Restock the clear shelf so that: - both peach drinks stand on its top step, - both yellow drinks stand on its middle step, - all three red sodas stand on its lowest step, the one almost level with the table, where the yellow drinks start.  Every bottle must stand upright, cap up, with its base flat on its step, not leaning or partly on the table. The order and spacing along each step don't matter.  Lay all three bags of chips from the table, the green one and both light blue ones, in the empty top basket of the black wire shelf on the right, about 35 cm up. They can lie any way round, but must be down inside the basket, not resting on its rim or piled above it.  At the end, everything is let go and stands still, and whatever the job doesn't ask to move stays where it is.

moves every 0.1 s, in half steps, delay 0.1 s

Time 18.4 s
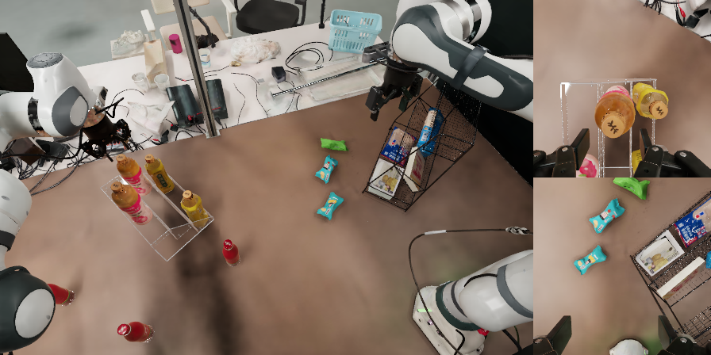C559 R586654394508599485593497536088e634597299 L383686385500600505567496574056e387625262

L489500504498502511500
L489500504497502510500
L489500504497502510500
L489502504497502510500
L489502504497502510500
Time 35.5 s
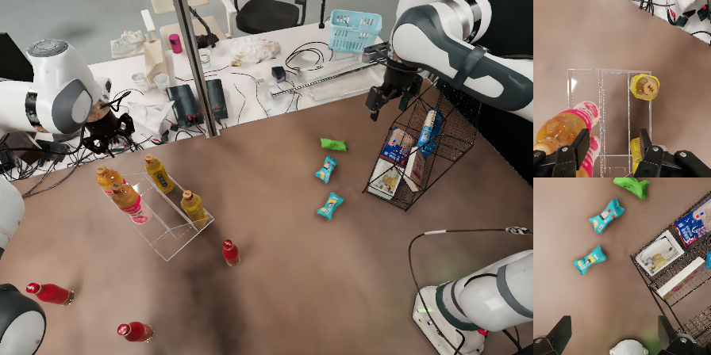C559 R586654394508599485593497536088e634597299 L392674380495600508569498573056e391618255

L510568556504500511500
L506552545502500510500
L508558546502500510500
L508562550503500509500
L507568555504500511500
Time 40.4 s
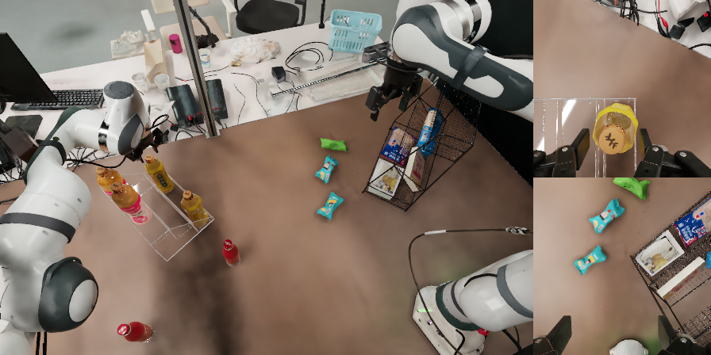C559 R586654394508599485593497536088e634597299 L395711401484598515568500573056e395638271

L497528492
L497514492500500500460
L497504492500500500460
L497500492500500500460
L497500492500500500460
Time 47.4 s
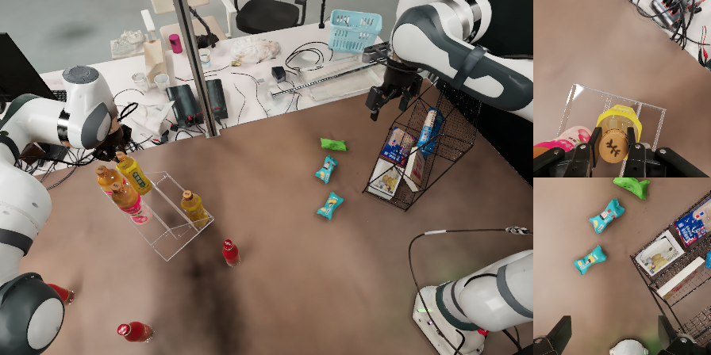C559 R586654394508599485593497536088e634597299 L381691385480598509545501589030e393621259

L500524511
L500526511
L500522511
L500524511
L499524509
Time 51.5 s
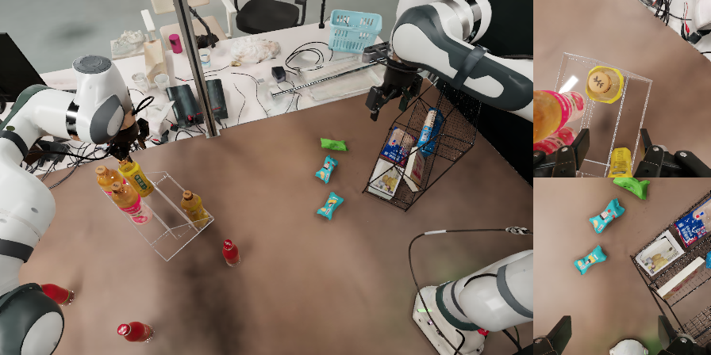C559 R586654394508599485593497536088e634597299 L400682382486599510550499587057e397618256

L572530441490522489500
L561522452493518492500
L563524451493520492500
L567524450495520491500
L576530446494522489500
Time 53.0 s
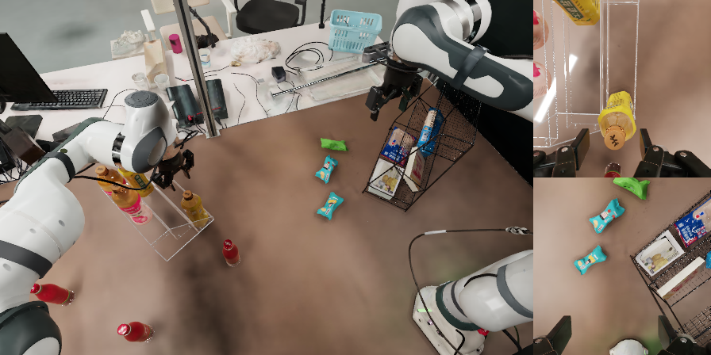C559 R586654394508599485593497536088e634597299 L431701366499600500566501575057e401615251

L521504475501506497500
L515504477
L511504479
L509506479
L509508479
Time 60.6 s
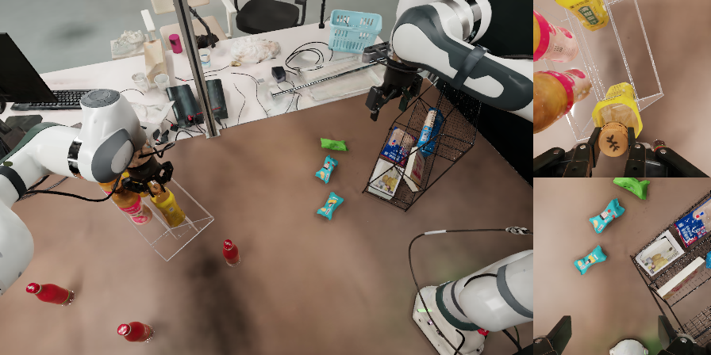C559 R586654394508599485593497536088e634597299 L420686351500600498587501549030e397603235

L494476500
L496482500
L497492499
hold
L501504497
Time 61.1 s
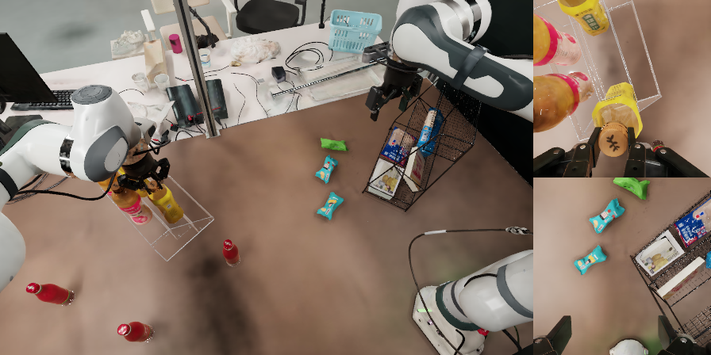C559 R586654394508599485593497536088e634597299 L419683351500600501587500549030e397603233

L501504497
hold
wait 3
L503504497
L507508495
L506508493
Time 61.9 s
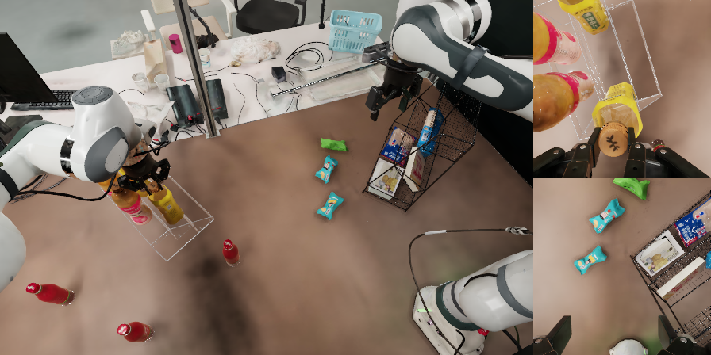C559 R586654394508599485593497536088e634597299 L420683351500600500587500549030e396603233

L505512496
L503516497
L502514499
L503518501
L503518503
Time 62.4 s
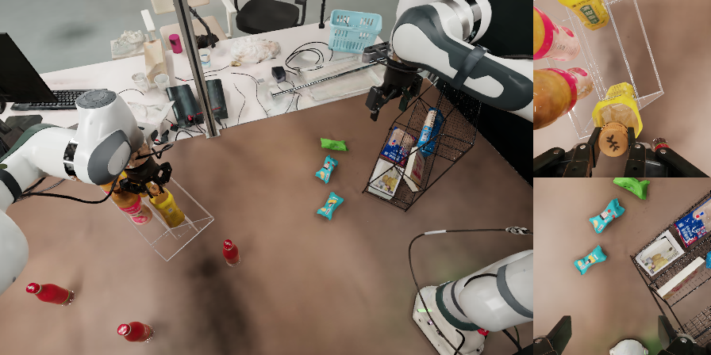C559 R586654394508599485593497536088e634597299 L420685349500600499588501548030e397603233

L501516504
L501518504
L502518506
L502518506
L502518506
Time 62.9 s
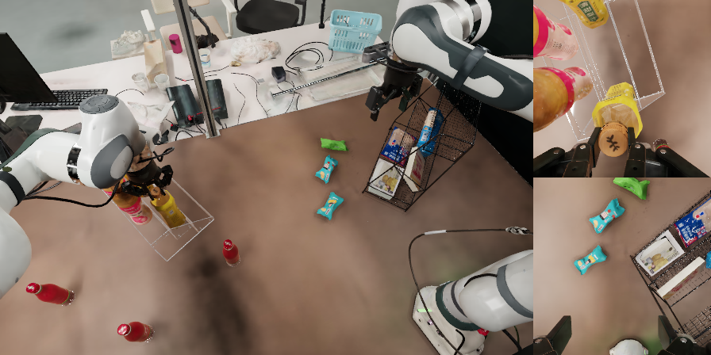C559 R586654394508599485593497536088e634597299 L420688349500600499588501548030e397603233

L502520506
L501518508
L501520508
L501522508
L501520508
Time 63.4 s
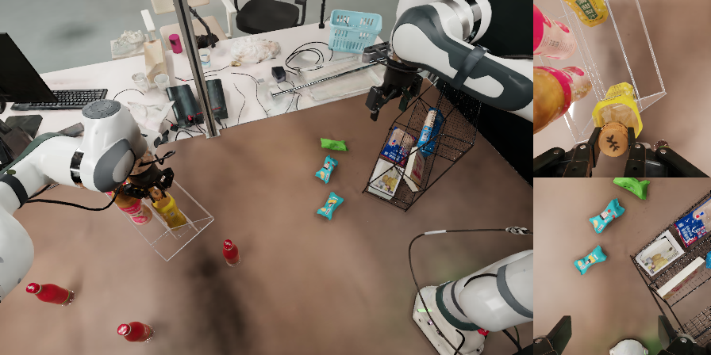C559 R586654394508599485593497536088e634597299 L420691349500600499588500548030e397603233

L501522508
L501522508
L502520510
L502522510
L502524510
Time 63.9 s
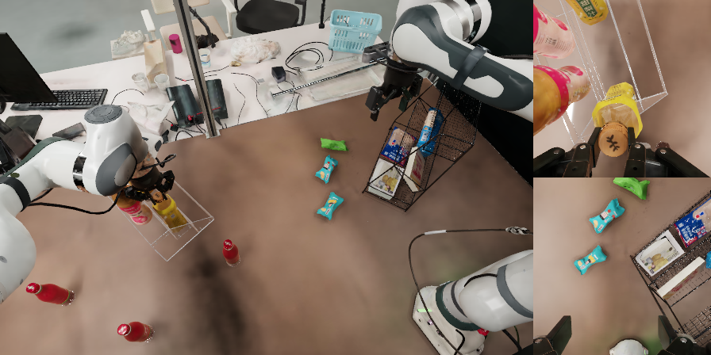C559 R586654394508599485593497536088e634597299 L420694348500600499588500548030e396603233

L502520510
L502516510
L502510510
L502508512
L502508510
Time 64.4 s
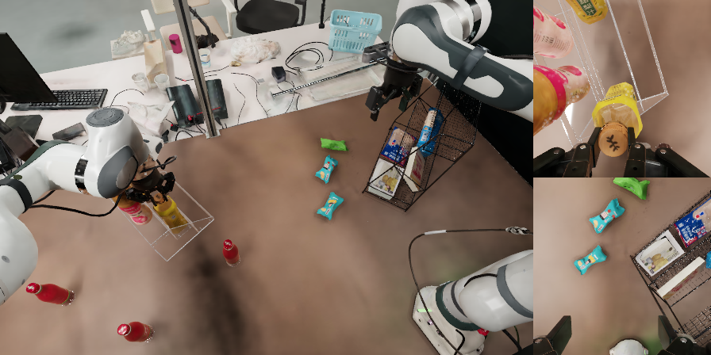C559 R586654394508599485593497536088e634597299 L420695348500600499588500548030e396603233

L502508510
L502508510
L502508510
L502508510
L502508510
L501508508
L501508508
L501508508
L500508506
L500508506
L500508506
L500508506
L500508506
L500508506
L500508506
L500508506
L501508504
L501508504
L501508504
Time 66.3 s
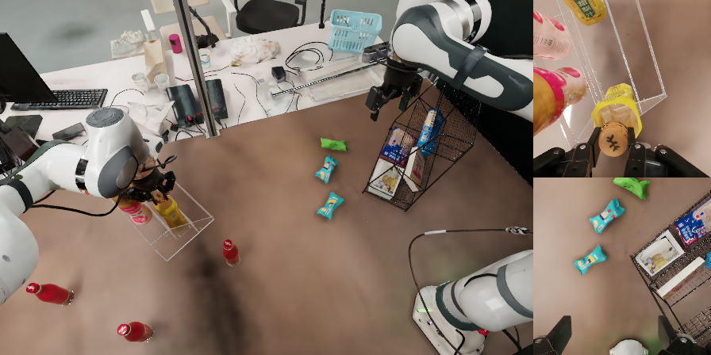C559 R586654394508599485593497536088e634597299 L420696349501600500587499549030e396603233

L501508504
L501508502500500500526
L501508502500500500526
L501508502498502501526
L499508498498502501520
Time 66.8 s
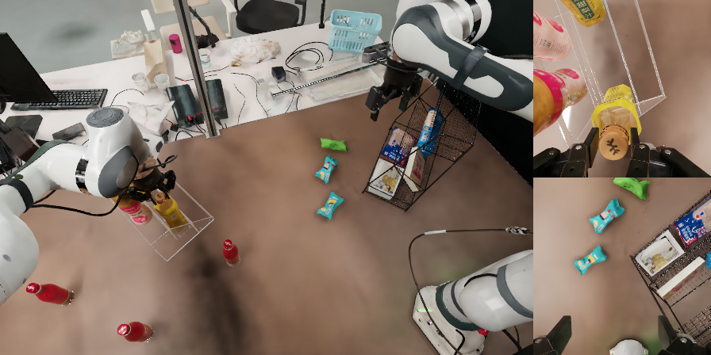C559 R586654394508599485593497536088e634597299 L420696350501600501587499549043e396603234

L498502494496502501508
L497496491
L496492489
L496490489
L497492486
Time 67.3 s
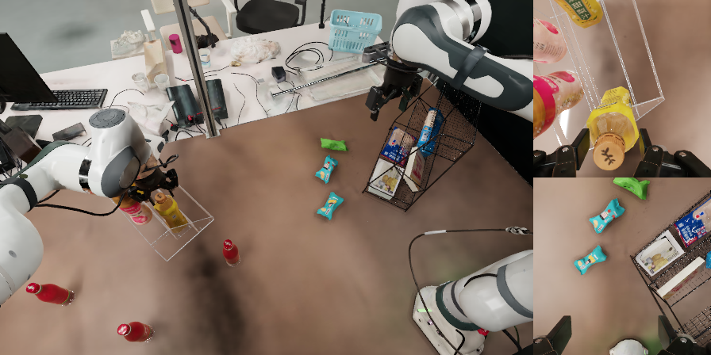C559 R586654394508599485593497536088e634597299 L421698351501600501587498549056e396604235

L497492486
L497492486
L497492486
R499508503500502500500 L497478486
R496514506500504500500 L497466486
R492534512503510501500 L500442483
R485552518503518501500 L506424475
R479576525503524503500 L525430459495512504500
R476592526503530503500 L544444445495522504500
R480576520503524503500 L541464444495522504500
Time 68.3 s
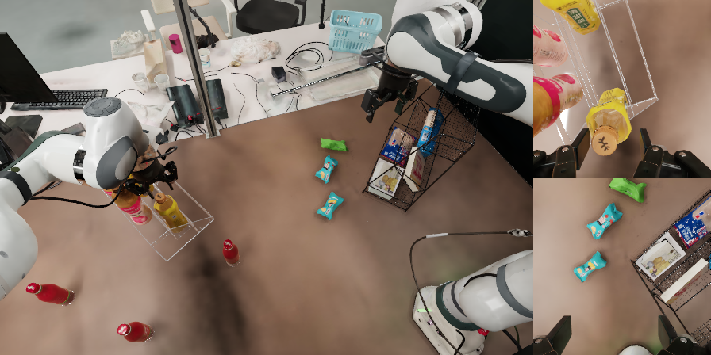C559 R585660397507599487595497530088e634597300 L423689353502600502588497548056e397603235

R477578519501526504500 L540478440493532505500
R473578520504528505500 L535488438493540505500
R476566515502526506500 L523494442493538505500
R472574517502526506500 L527498439493540505500
R471580519502528506500 L530502436495544504500
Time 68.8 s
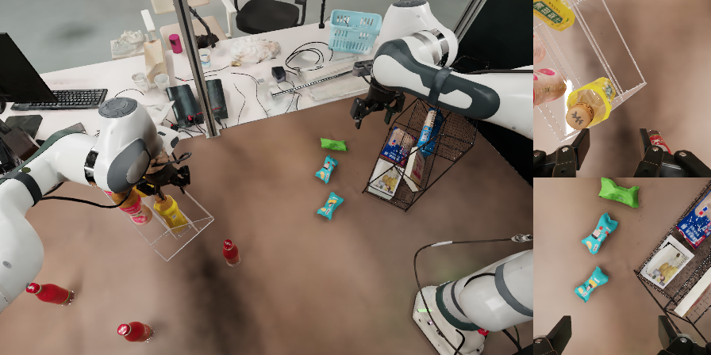C559 R582674402506599489599496515088e633598303 L433687349502600502595497532056e398603233

R472570517502526506500 L523500440495538504500
R470578517502528506500 L527506439498542505500
R468582518504530505500 L531510440500544504500
R471570515504526505500 L525510446500540504500
R469576516504526505500 L527514445500542504500
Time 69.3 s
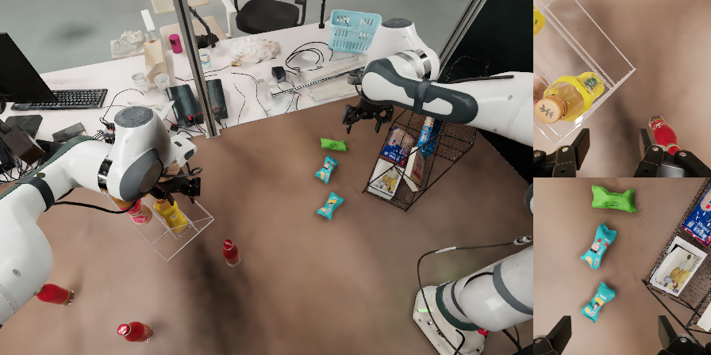C559 R579687406504600491600496500088e631600306 L440690344502600500600498509056e400602231

R468580516504528505500 L527516445500544504500
R471568513502524506500 L520512450500540504500
R469576514502526506500 L523514447500542504500
R466580519504528505500 L527514445500546504500
R469570516503526503500 L520510450500540504500
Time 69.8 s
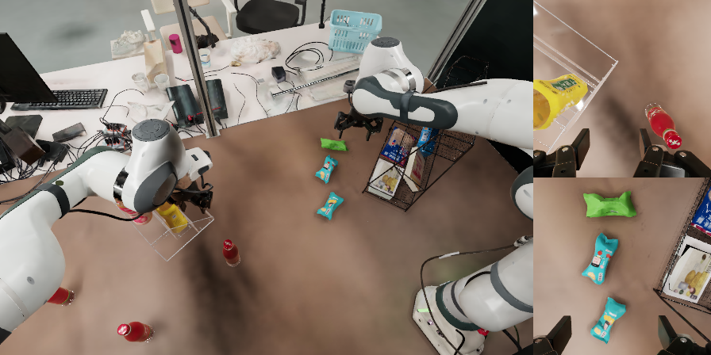C559 R575700411502600494599497486088e628602311 L448695340502600500599498486056e401602231

R468576516503528503500 L524512449500542504500
R468582518503528503500 L526514448500544506500
R474570516503524503500 L519512453500538506500
R475576518503526501500 L522516451500542506500
R473580520504528500500 L524518450500546506500
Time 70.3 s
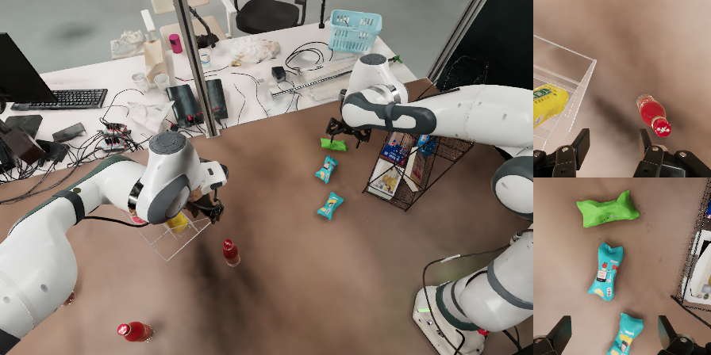C559 R571714415500600496596499471088e624605317 L456699335503600499593497464056e402602230

R477568519504526500500 L516516458500540506500
R477576519504524500500 L524520455502544506500
R480578520504524499500 L528524455502546506500
R484566519504520499500 L523522458500540506500
R487556516504516499500 L520528461501530508500
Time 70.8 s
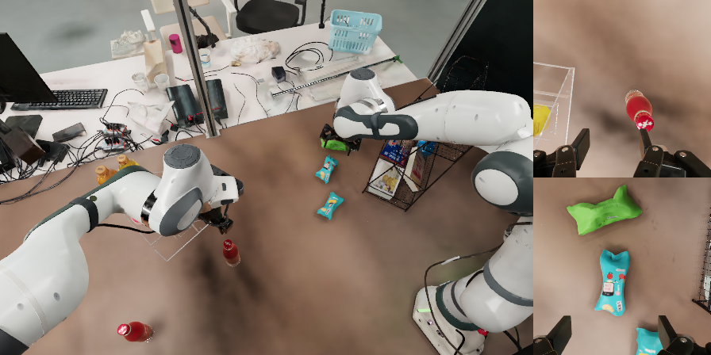C559 R568726418499600498591500458088e621609322 L463703331503600500583497445056e404602230

R488542513502510499500 L515530467501524508500
R492532512502508499500 L512530470501520508500
R492526512502508499500 L511530472500516506500
R492522512502506499500 L506524475500514506500
R493518509502506499500 L499516479500512506500
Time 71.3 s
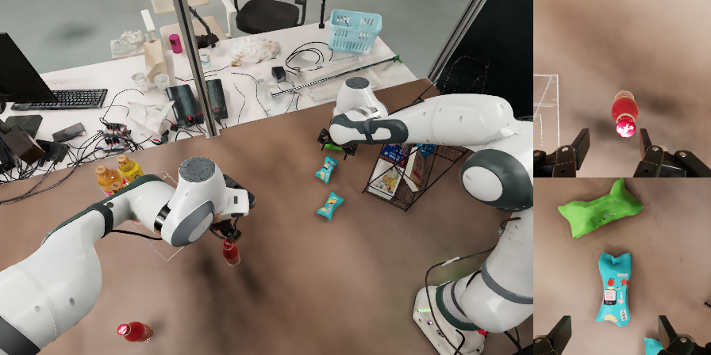C559 R567734419500600499588500453088e618612326 L469709326503600499576497436056e405602231

R492516507 L493514481500510506500
R492516507 L490514485501510508500
R492516507 L487518483501510508500
R494516507 L489520483500508506500
R494516507 L489520483500508506500
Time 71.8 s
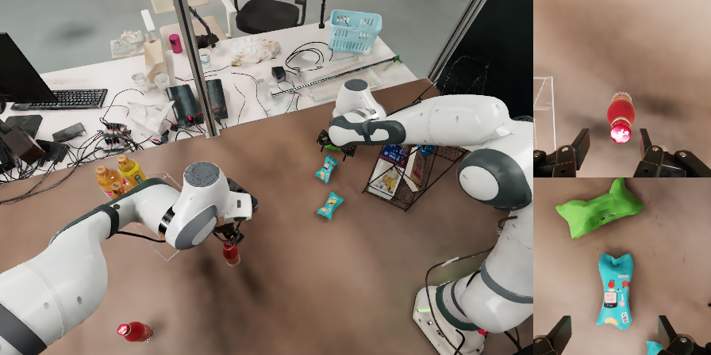C559 R566736419500600499588500452088e618613327 L471712325503600499575497434056e406603232

R494514507 L488514485500508506500
R494510507 L488506485500508506500
R494508507 L486502486501508508500
R494506507 L486500486501508508500
R494506507 L486498486501508508500
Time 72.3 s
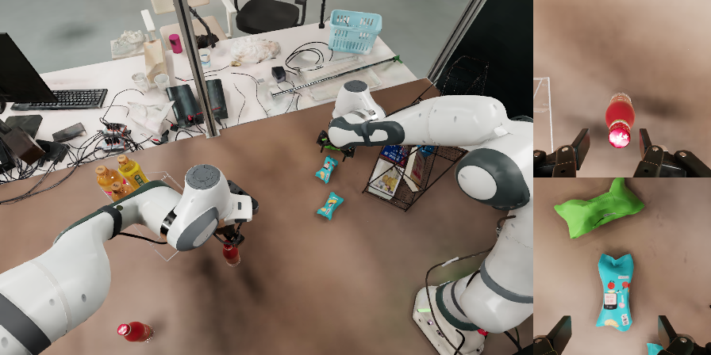C559 R566737419500600499588500452088e617614328 L471714325503600499575497434056e406603233

R494506507 L488498485500506506500
R493506505 L488498485500506506500
R494506502 L488498485500506506500
R496504501 L488498485500506506500
L488498485500506506500
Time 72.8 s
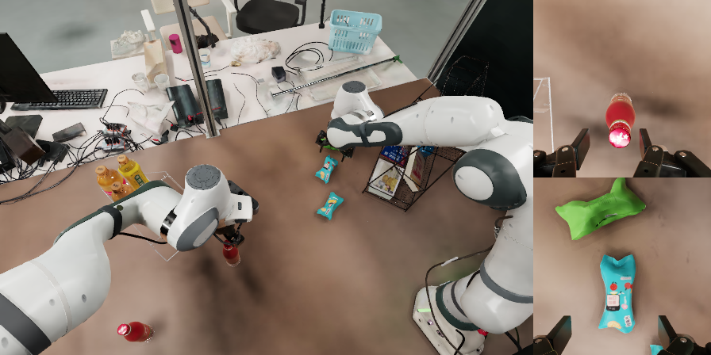C559 R565738420500600500587500451088e616614328 L471714325503600499575497434056e406603233

L486498486500506506500
L486498486500504506500
L487496488
L488494490
L488492492
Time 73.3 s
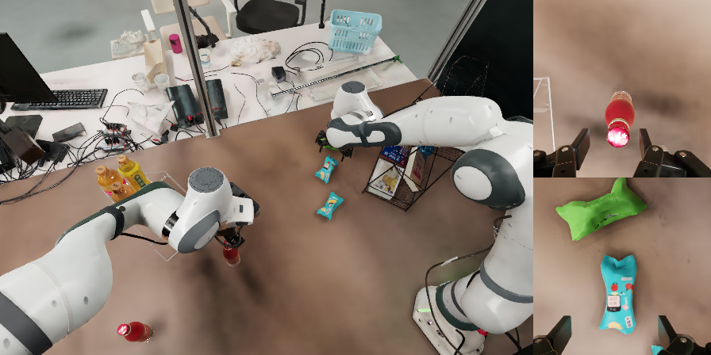C559 R565738420500600500587500451088e616615328 L471715324501600500574499432056e406603233

L486492492
L488492492
L488492492
L488492492
L488492492
L489492493
L489492493
L492494496
L495496498
L495498498
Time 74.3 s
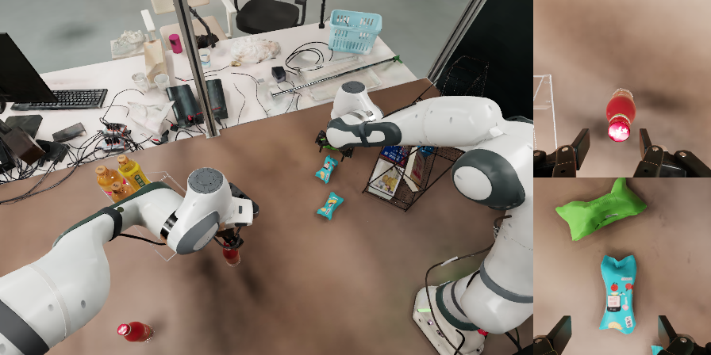C559 R565738420500600500587500451088e616615328 L470714324500600500573500432056e406603231

L495500498
L497500497
R502512499500502500495 L497506499
R502526499500502500495 L499512498
R501556497500504500485 L501524497
R499584498500504500489 L506536500
R499588498500504500490 L510538503
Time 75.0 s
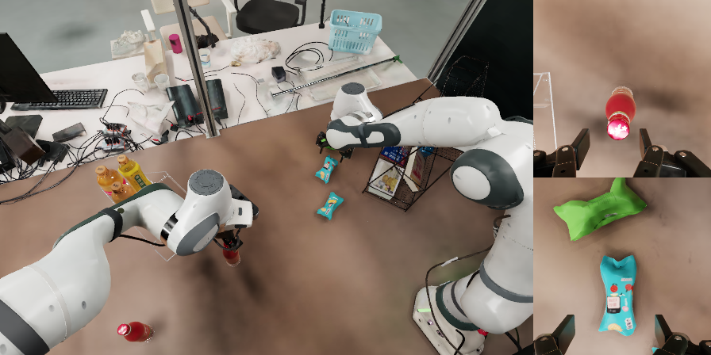C559 R565741420500600500587500450077e616616329 L469715322499600499573500432056e406603231

R500596500 L511540507
R498598501 L512542510
R498574501 L511536513
R498560501 L511534513501496497500
R496546501 L513530512501494497500
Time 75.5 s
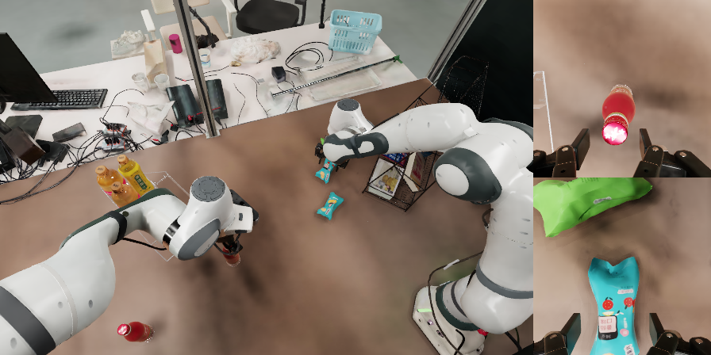C559 R566757420500600500586499450072e612622334 L469720321498600499572500431056e406603233

R495532504 L513528512503494497500
R495526504 L513526512503494497500
R495520504500502500460 L512520510501494497460
R495514504500502500460 L510516511501496497460
R496512506500500500460 L511514513501496497460
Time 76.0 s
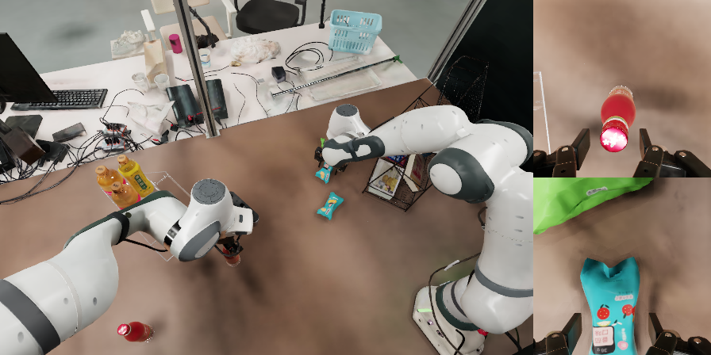C559 R566761419501600500586499449063e611624336 L469722321499600499572500431049e407604234

R494510507501500502460 L511514513501496497460
R494510507501500502460 L513514512501496497473
R495512504500500500465 L513514512501496497474
R495512504500500500465 L511514513501496497474
R495510504500500500465 L511514513
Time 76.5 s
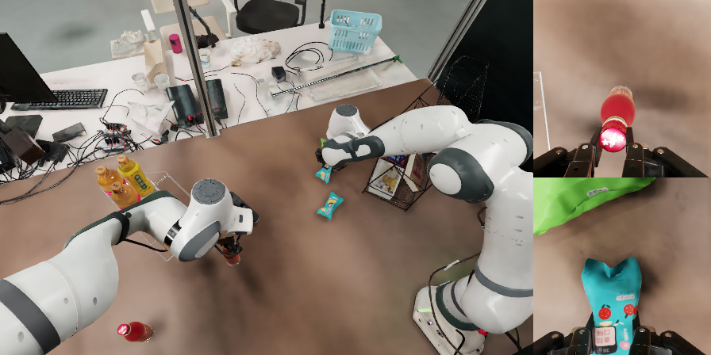C559 R566761420500600500586500449035e611624336 L469722322499600499572500431027e407604234

R495510504 L511514513
R495510504 L511514513
R495510504 L511514513
R495510504 L510514511
R495500504 L510500509
R497488503 L508486510
R498456501 L498452518
R502426499 L488418526
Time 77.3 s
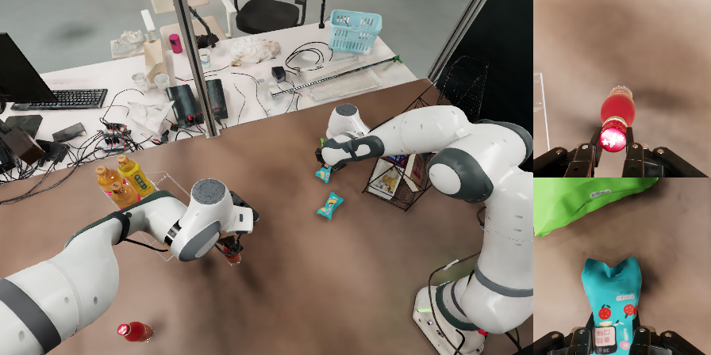C559 R565761420500600500586500449035e612624336 L469722323499600500573500432027e406604234

R519392495497500497490 L470384539
R536364489496500495490 L451358546
R558352485495498493490 L438344551
R575352483495498491490 L435342550496502495490
R584360480494494489490 L438346546493502494490
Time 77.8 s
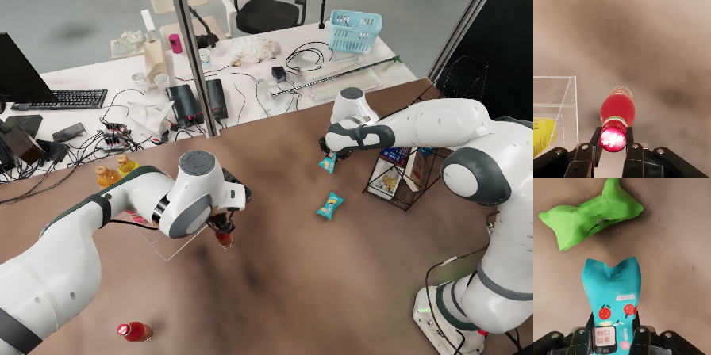C559 R569743423502600499585498448035e615617331 L463704333497600503575504433027e405603232

R590370479494492489490 L444352544493504492490
R595376480493492488490 L448356545493506492490
R598378483493492488490 L453358545493506492490
R600376487495492487490 L453358547490506491490
R597372492495490487490 L457360552490506491490
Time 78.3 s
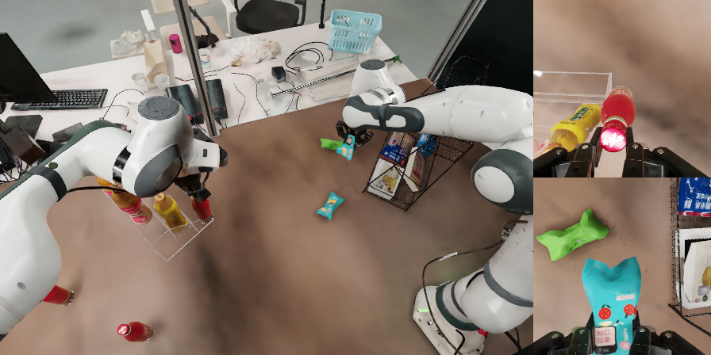C559 R582720421506600495585493447035e622608322 L449677344496600504575506434027e402603232

R597372492494490485490 L455370562490506491490
R596370494496490484490 L453380569492508490490
R590384495496492484490 L448416573495508491490
R581396495497492486490 L443446577497508492490
R575408496497492486490 L442470575498508494490
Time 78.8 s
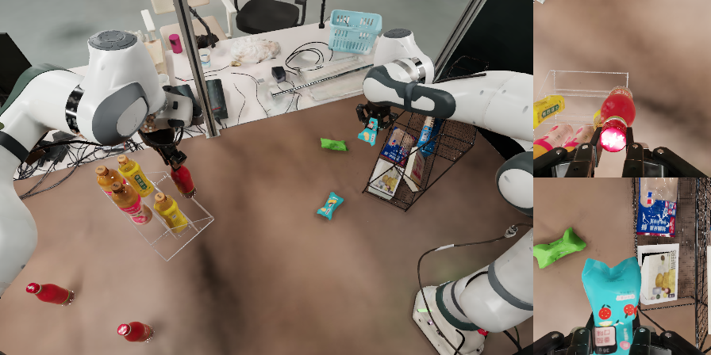C559 R596698421511599492585487449035e628604316 L438655355498600503576504435027e401608242

R576412498497492486490 L442500568500508494490
R576412498497492486490 L444518563502508493490
R576412498497492486490 L444530557502508495490
R574410498497492486490 L450542550502508495490
R573412496498494488490 L456552544500510496490
